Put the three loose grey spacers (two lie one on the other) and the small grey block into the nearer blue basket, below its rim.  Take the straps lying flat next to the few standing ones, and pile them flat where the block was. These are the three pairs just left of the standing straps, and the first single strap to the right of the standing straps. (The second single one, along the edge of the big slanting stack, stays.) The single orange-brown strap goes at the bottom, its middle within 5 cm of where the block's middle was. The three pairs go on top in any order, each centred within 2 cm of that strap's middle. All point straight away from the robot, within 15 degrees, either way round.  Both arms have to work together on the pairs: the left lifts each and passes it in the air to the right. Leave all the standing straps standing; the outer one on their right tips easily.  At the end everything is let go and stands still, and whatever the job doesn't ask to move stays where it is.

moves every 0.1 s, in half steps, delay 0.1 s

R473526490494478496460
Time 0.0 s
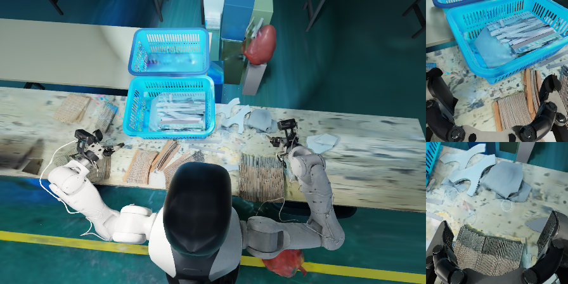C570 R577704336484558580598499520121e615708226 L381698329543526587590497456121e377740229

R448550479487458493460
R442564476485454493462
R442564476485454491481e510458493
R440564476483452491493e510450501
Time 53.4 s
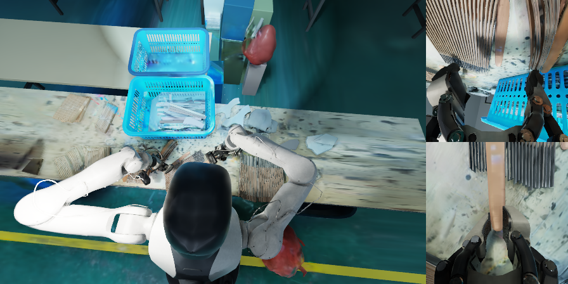C570 R502756316451584476447494584016e582670281 L432749308541590515432519571085e360655245

R589516514499434490490e425464523 L428542469491460481500e525446458
R581516510497434490490e428482525 L456528479493476490500e521462487
R573516509497436490490e428492527 L481512491496492500500
R561518508497442492490e432498525
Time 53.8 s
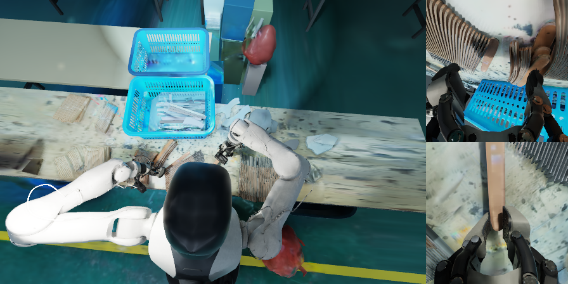C570 R513759319465585462420494559016e571664285 L421756303547586520422530554085e362649236

R545518511500454494490
R537518510500458496490
R533518510500460498490
R518512505500478500490 Le508488505
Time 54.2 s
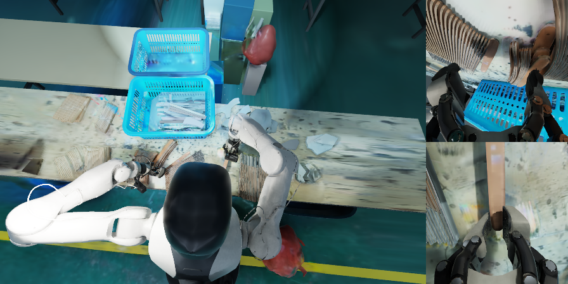C570 R523762321484586452404496526016e560665289 L421756303547586520421530554085e362649237

R504506502 Le508488505
hold
hold
hold
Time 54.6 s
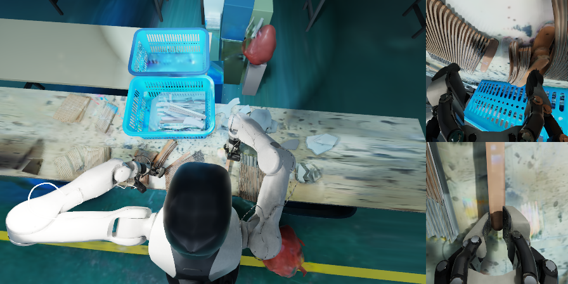C570 R524763322486586451402496521016e559666290 L421756303547586520421530554085e363648237

hold
R500504500 L500502500
R502508500 L500504502
R502512500 L500504504
R502512500 L500506504
R502512500 L498506502
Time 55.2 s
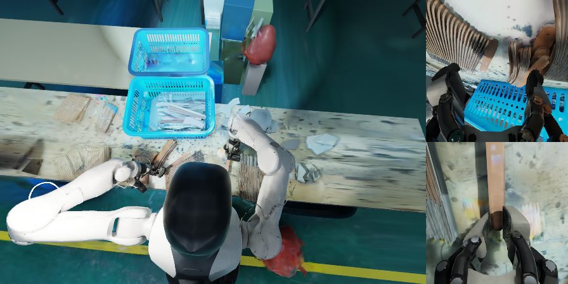C570 R524764322486586451402496521016e559667290 L421756303547586520421530554085e363648238

R502512502 L498506502e507492512
R502510502 L500504502e509488513
R500508502 L500508502
R500508500e488498503 L500510504
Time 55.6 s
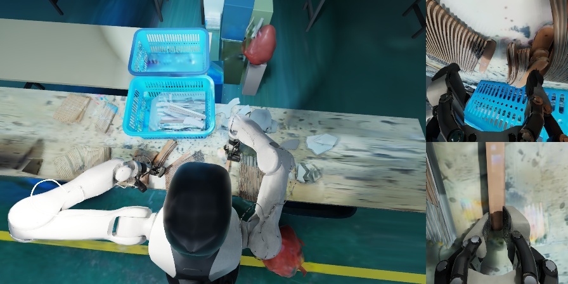C570 R524766322486586451402496521016e558668290 L421757304547586520421530554085e363648240

R500510500e486498503 L498510504
R502506502 L500506504500498500500
R500502502500502498517 L500508502
R500502502500502500517 L500510500e507494516
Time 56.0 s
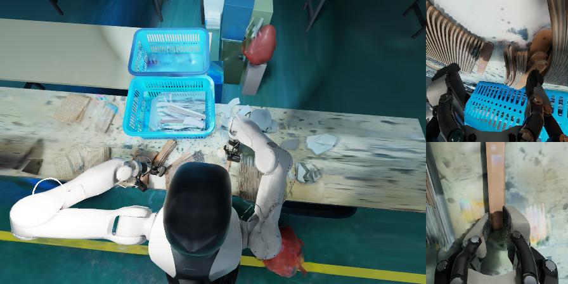C570 R525768322487586451402496521017e557668291 L421759305547586521421530553085e363649241

R500502500500500500513 L500512500e507492518
L498510498
L500508498
L500510500
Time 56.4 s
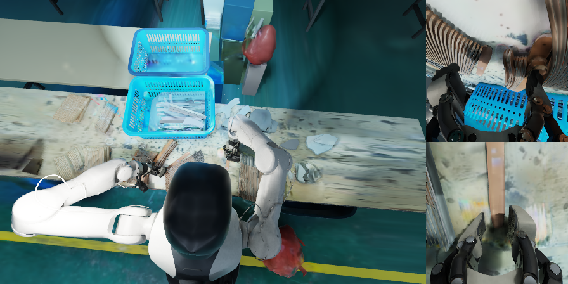C570 R524768322487586451402497521031e557668291 L421761305547586521421531553085e363648244

L500512498
L500508498e509490515
Le511488513
hold
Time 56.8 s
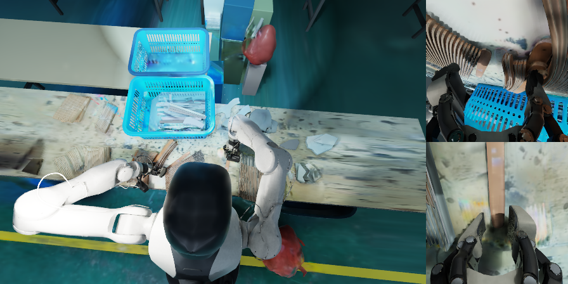C570 R524768322487586451402497521031e557668291 L421762305547586521421530553085e364648245

hold
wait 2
R498476502 L503500510
R498454504 L507500518
R486452503502518500506 L509498521
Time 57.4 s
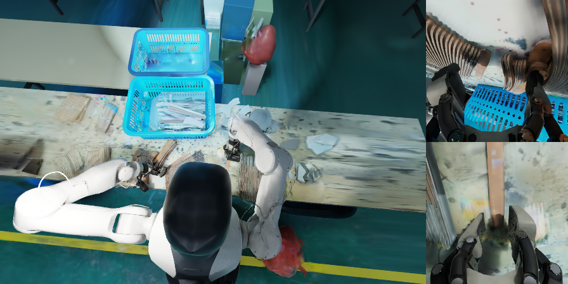C570 R524765322486586451402497521031e557667290 L421762306547586521421530553085e364648246

R474466496500536500506 L509500521e503504518
R467474490498544502500 L509500521e505502522
R463478489500548502500 L509502519
R461478487500550502500 L512500525
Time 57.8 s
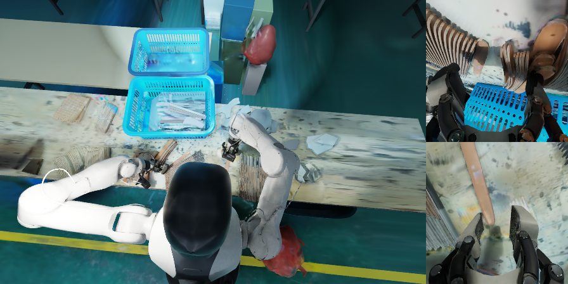C570 R519759322474586457412497547037e561661287 L423762310547586521421531553085e363650250

R461476485498550502500e518460473 L514500531
R461478487498548502500e502452472 L514500533
R469480488500548498500 L516500531e508504532
R467480484500548498500 L516500531e514496535
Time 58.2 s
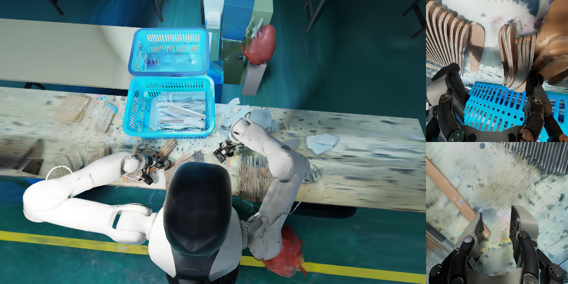C570 R510755319458585469436496577037e565654282 L427762315547586521421531553085e363654253

R465480486500548500500 L514502529
R465482486500548498500e461438463 L514502529
R469482484500550498500e457440461 L516502529
R471482484500548498500 L516502529
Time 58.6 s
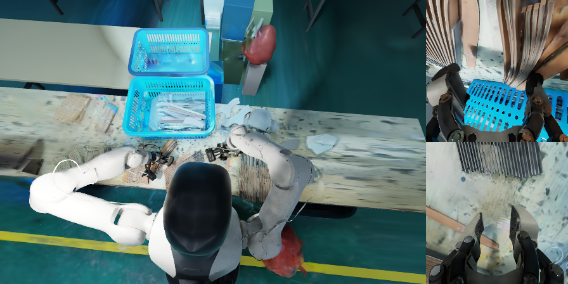C570 R501751318449585487470496595037e561644275 L430762321547586521421531553085e365654260

R469482484498548498500 L516502529
R481490487500526498500 L516502529
R497498490 L516502531
L505502516
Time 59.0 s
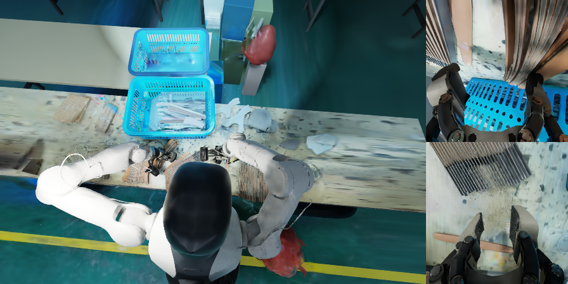C570 R496749315447585501495497600037e555636269 L434762327547586520421531553085e368654265

L492500501
L485500493
L485502493
L487502491
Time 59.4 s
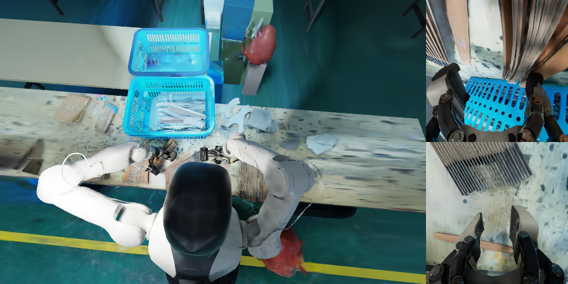C570 R496749315448585501495496600037e555636269 L433762327547586521421531553085e368654266

L487502491
L492502495
L496500496
L498488498
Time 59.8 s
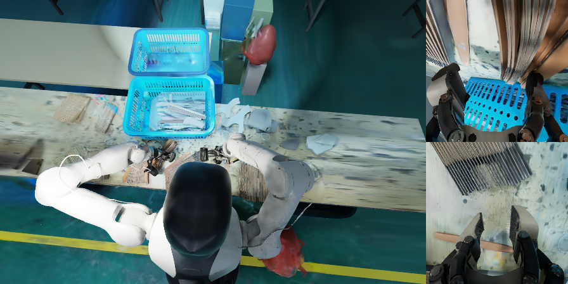C570 R496749315448585501495496600037e555636269 L432762326547586521421531553085e367654264

L500476498
L477480510509496511460
L451488521514492525460
L436498526518490535460
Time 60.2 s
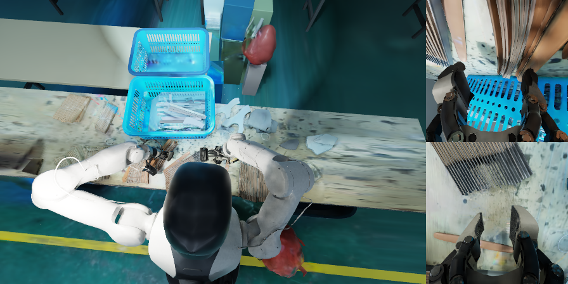C570 R496749315448585501495496600037e555636269 L428759328541588525418524552063e367652262

L428504531521488539473
L459504515512492523485
L490502501502500506494e512486505
Le508492503
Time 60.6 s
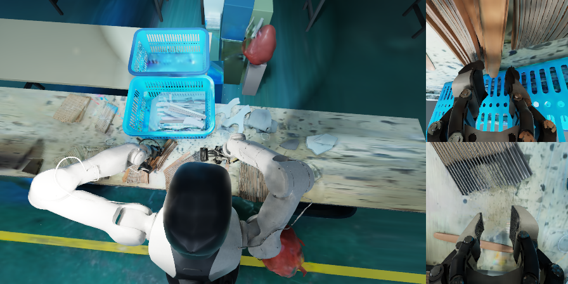C570 R496749315448585501495496600037e555636269 L418759332521591536412501548027e370647261

hold
hold
hold
L500504502
L502508504
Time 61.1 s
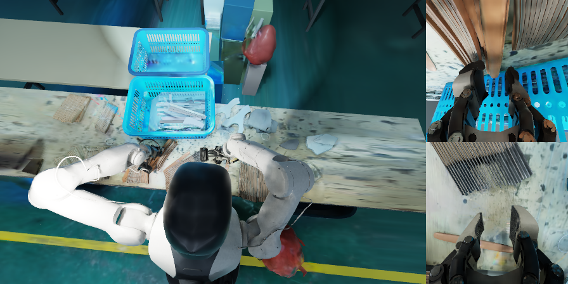C570 R496749315448585501495496600037e555636269 L418759332521591536413501548026e371647262

L504510504500498500500
L504508504
L504508504
L504510506500498500500
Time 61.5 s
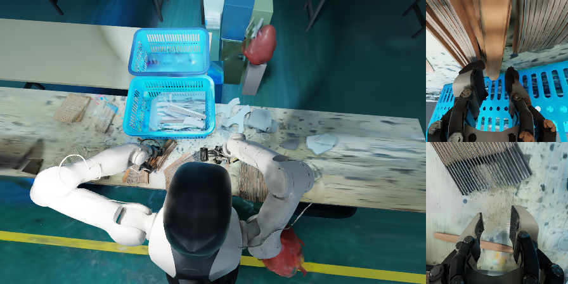C570 R496749315448585501495496600037e555636269 L418761333521591536412501548026e371648264

L504510506
L504508506
L504508506
L502510504
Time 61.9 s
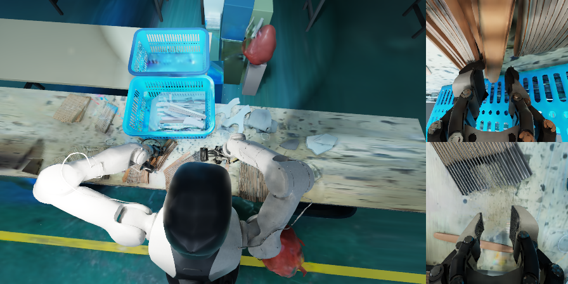C570 R496749315448585501495496600037e555636269 L419762334521591537412501547026e372648266

L502510500
L502506500500500500482e509496507
L502502500500502500482e508494505
L498502500500500500490
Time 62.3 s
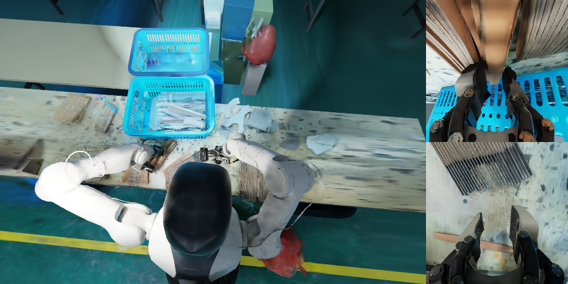C570 R496749315448585501495496600037e555636269 L419764334521591537412502547019e373649267

L498502498500500500490
L498502498500500500490
hold
hold
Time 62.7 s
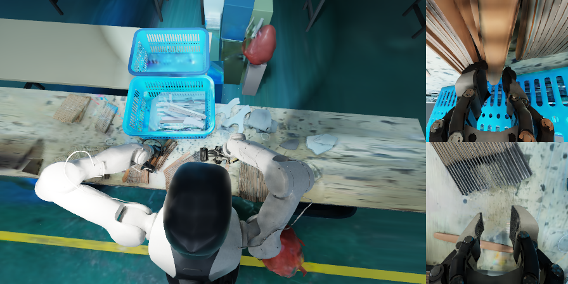C570 R496749315448585501495496600037e555636269 L419764334521591537412502547019e373648267

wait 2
L502478494
L503454490
L540444471500512500490
L571446453502524500490
L585460454502534500490
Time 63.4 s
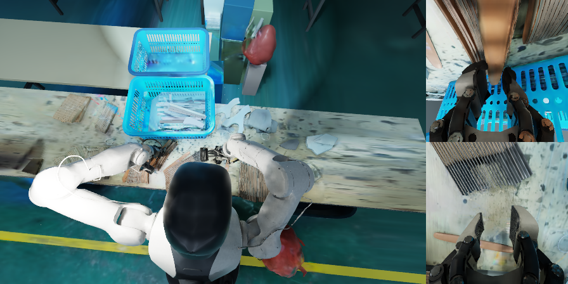C570 R496749315448585501495496600037e555636269 L423756330522591535414501551019e373644263

L582472464502536500490
L572484475500538500490
L567490477500540500490
L565492484500540500490
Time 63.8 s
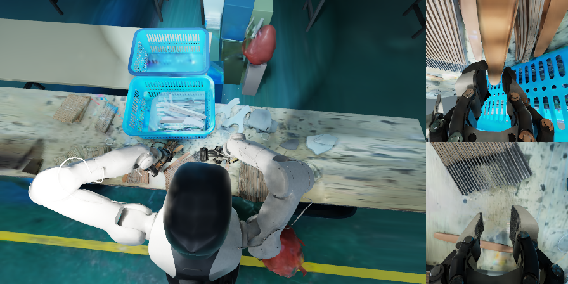C570 R496749315448585501495496600037e555636269 L439751323531591528430501572018e378640263

L567492483500540500490e544480531
L567494485500540500490e552478532
L567494483500540500490
L569494483502538500490
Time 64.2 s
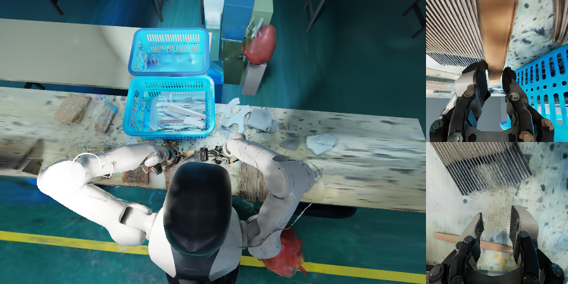C570 R496749315448585501495496600037e555636269 L453750319538591518454501589018e386637269

L569494483502538500490
L569494483500540500490e558486530
L569492485500540500490e564486528
L539496491500524500490
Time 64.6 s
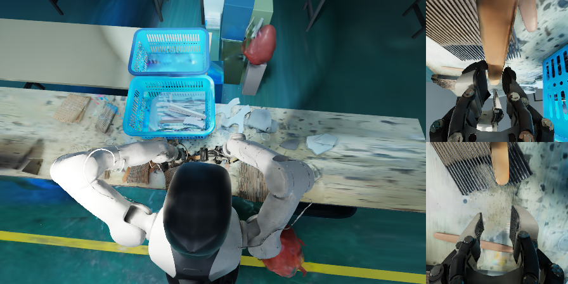C570 R496749315448585501495496600037e555636269 L466749316541591507480501598018e394635275

L514498497500506500490
hold
L504498500
L504498498
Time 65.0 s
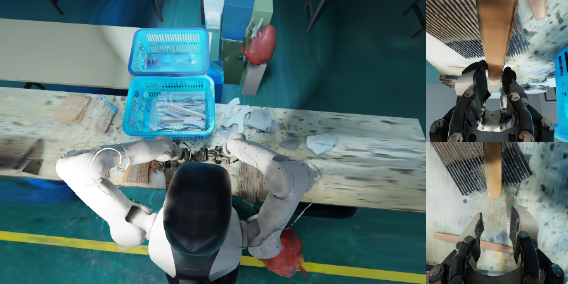C570 R496749315448585501495496600037e555636269 L469748315541591505486501599018e398635277

L504498498
hold
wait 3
R480502497
R459506493
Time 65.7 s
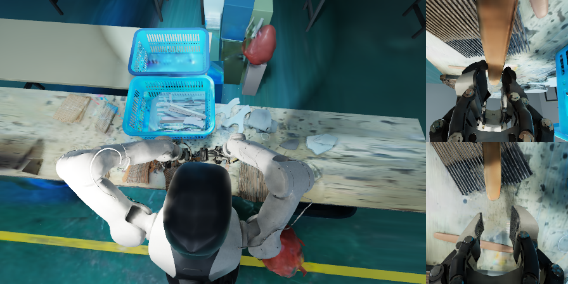C570 R496749315448585501495496600037e554636269 L470748315541591505487501599018e398634277

R451508489
R455508491
R462504497
R468502498e495510510
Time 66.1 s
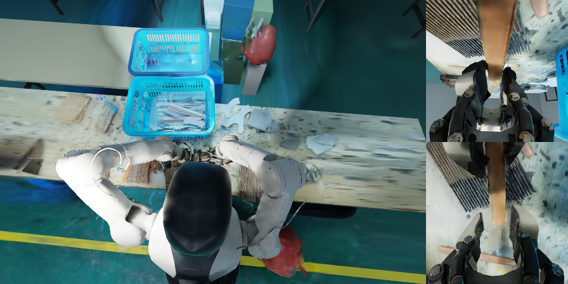C570 R487750313448585501495496600037e549636270 L470748315541591505487501599018e398634277

R482502501500500500469e505508508
R492500501498500502469
R500498502500502500482
R500498500498500500488
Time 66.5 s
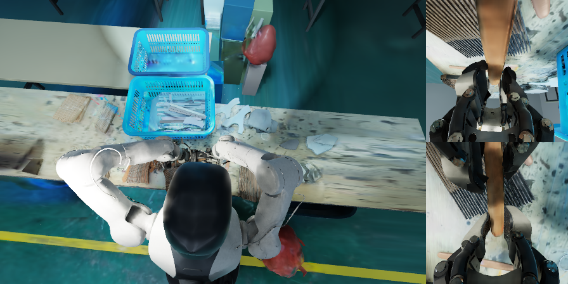C570 R484750313448585501495496600019e549637272 L470748315541591504487501599018e398634277

R500498498498500500488
R498500498500500500488
hold
hold
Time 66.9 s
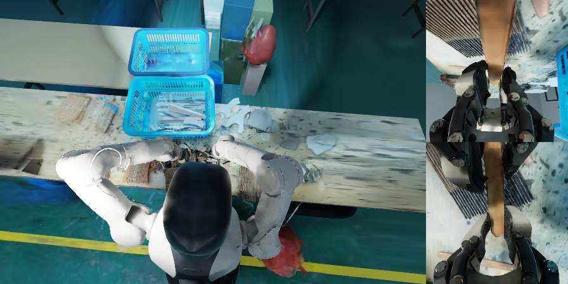C570 R484750313448585501495496600019e549637272 L470748315541591504487501599018e398634277

hold
hold
L500500502500500500516
L500500502500500500516
L500502500500500500512
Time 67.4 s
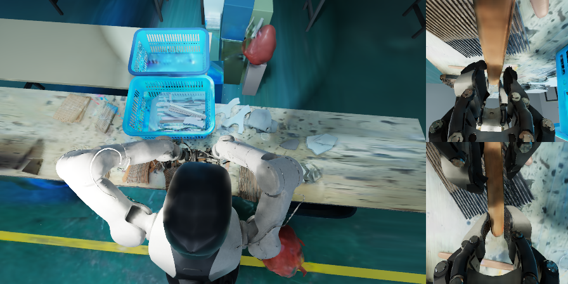C570 R484750313448585500495497600019e549637272 L470748315541591505487501599026e398634277

R502500504 L500502496
R502500504 L500502496
R502500504
R502500504
L468486494
L433472493
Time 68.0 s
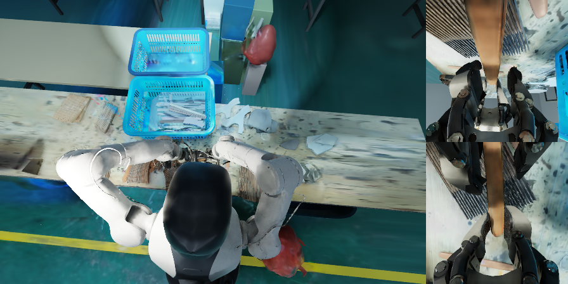C570 R484750313448585500495497600019e549637272 L469748315541591504487501599033e397634276

R536506504500494500490 L425476495498484498540
R573510505500486500490 L433486495494468496540e466484446
R575514509498478500490 L435496490490460497539e476484449
R555514508498470502490e564538524 L431500493490458499520
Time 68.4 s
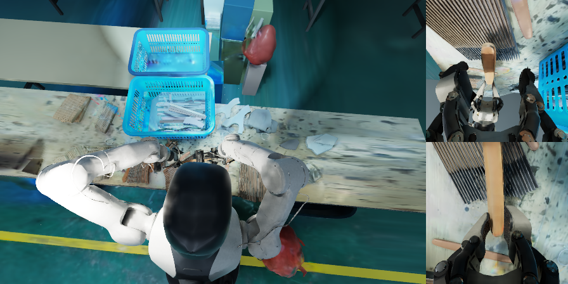C570 R493752313449586496486496599019e554639272 L455745313542591507473505596071e388632266

R541514509500464502490e556546528 L433504489490458499508
R531512508500460502490 L435506488490460499500
R527512508500460502490 L437510486490460497500
R529514510498460502490 L439512486492458495500
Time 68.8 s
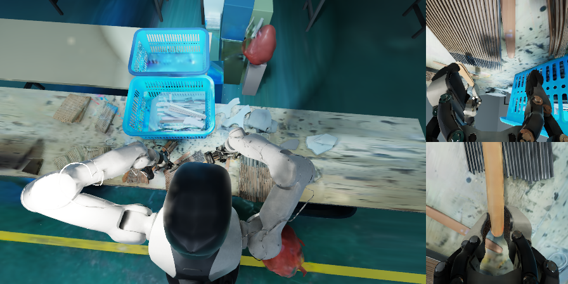C570 R503754315453586482458496591019e564647277 L441746311540591512446513583085e383632256

R531514510498460502490 L434522478491460489500
R529514510500462502490 L430530473491462483500
R529514508500460502490e483524521 L430540469491462481500
R529514508500460502490e465514520 L432542467491462481500
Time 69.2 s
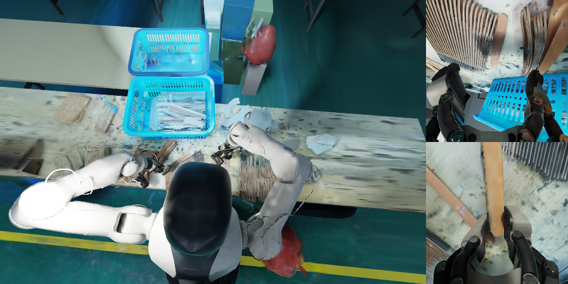C570 R510757316460586468432496573019e567656282 L427751306544588518427523564085e376634248

R535516510500460498490 L460526479493478488500
R537518510500460498490 L486508495498492498500
R535518510500458498490 Le508492505
R535516508500458498490e463516517 Le511492507
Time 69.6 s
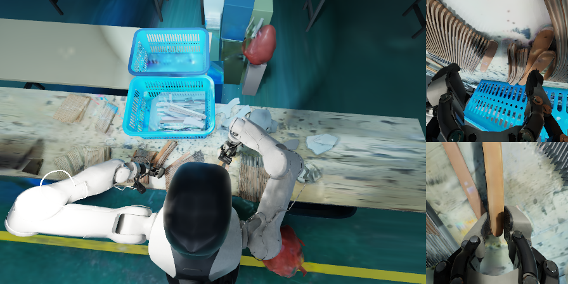C570 R517760318472586457413496549019e561659286 L420756302547586521421530553085e373636245

R533516508500460500490
R535518508500458498490
R520512505500476498490
R504506502
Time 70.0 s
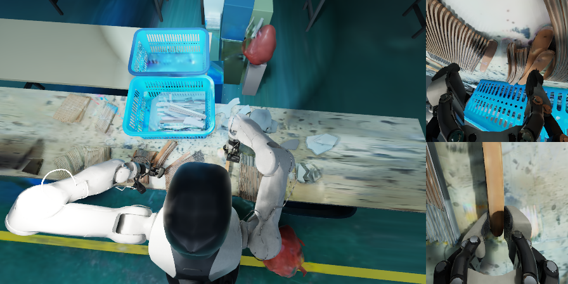C570 R524762320486586451402496521019e556662289 L420756302547586521421530553085e374636246

hold
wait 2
R500506498500502500490 L500502498
R498510498 L500504496
R498512496498504500490 L500506496
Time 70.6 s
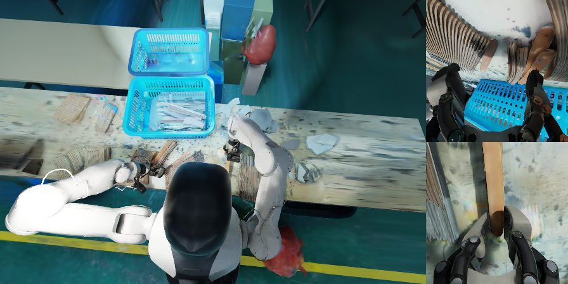C570 R524763321487587452402497521019e555663289 L420756302547586521421530553085e374635246

R500512496498506500490 L498508496
R500512498 L498508496
R500512498500504502490 L498506496
R500508496 L498504498
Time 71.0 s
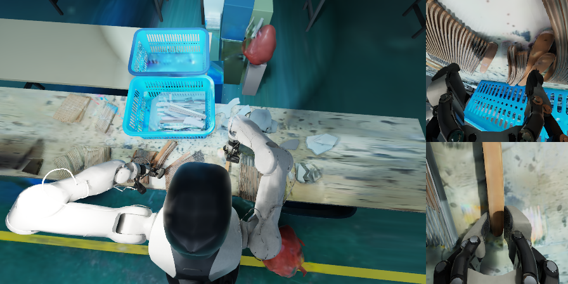C570 R524765320486586452403497523019e555664289 L420757302547586521421530553085e374636247

R500508496 L498506496e507496512
R498510498 L498510496e507498514
R498510498500502500490 L497512492
R498506500 L500508496
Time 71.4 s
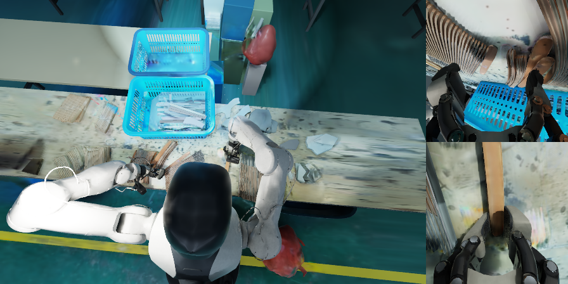C570 R524767320485586452403497524019e556665290 L420758301547586521421530553085e375636248

R498502500500502500514 L500508496
R498502498500502500513 L498510496
R500502498500500500510 L498512496
R500500498 L498508498e507498514
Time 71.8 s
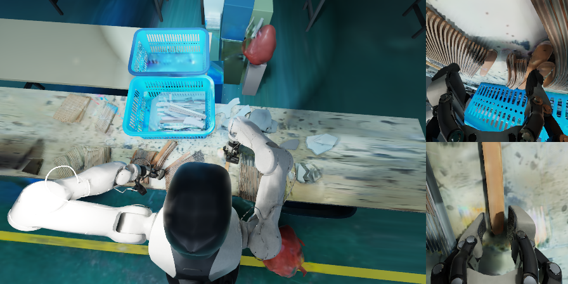C570 R524768320485586452403497525030e556665290 L420760301547586521421530553085e374636249

L498508500e509498517
L498512498
L498512498
L498508500
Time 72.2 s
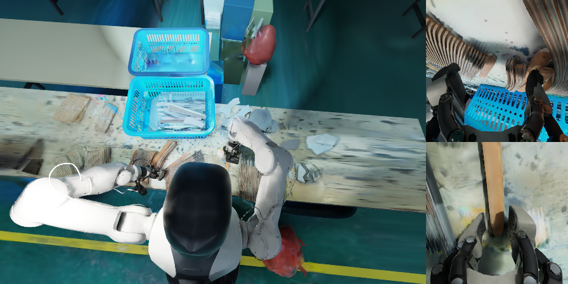C570 R524768320485586452403497525031e556665290 L420761300547586521421531553085e375637252

L498508502
L498510500
L500510500e507500520
L500508500e511496519
